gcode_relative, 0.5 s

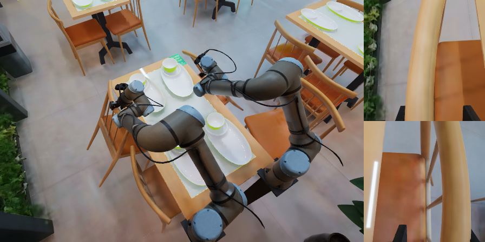R 812 -343 69, 43 -44 -79, 2 -87 49, 58. L 852 346 61, 42 44 -79, -1 -87 -49, 58. Camera -6 367 1104, 45 -27 -85, -52 -86 0

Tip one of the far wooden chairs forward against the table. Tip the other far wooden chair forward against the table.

T1 G91 G1 X-1.7 Y52.3 Z0.1 A-3.4 B-0.2 C0.2 S58.0
T2 G91 G1 X-1.1 Y-49.5 Z4.8 A3.0 B-0.1 C-0.3 S57.7
